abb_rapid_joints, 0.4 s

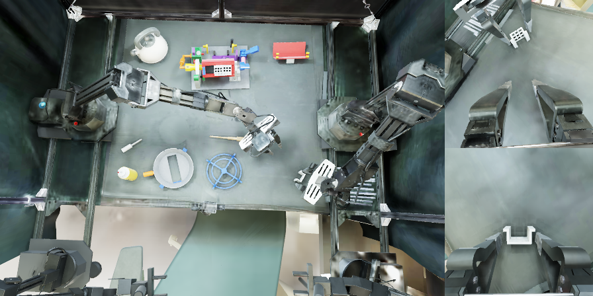R joints 66 0 49 -22 45 -66, -203 -313 20, 14 22 -97, 86 -51 1, 48. L joints -1 47 -21 -60 29 101, -107 -210 59, -45 -67 -58, -62 71 -34, 29. Camera -291 -28 1016, 18 0 -98, 4 -100 0
T_ROB_R: MoveAbsJ [66.0,-0.5,48.9,-22.2,44.8,-66.2], vmax, fine, tool0;
T_ROB_R: g_MoveTo 47.6;
T_ROB_L: MoveAbsJ [-0.9,46.7,-21.4,-60.0,28.8,101.1], vmax, fine, tool0;
T_ROB_L: g_MoveTo 28.9;

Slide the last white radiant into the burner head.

T_ROB_R: MoveAbsJ [66.3,-0.5,49.1,-22.9,44.8,-65.3], vmax, fine, tool0;
T_ROB_R: g_MoveTo 0.0;
T_ROB_L: g_MoveTo 28.7;
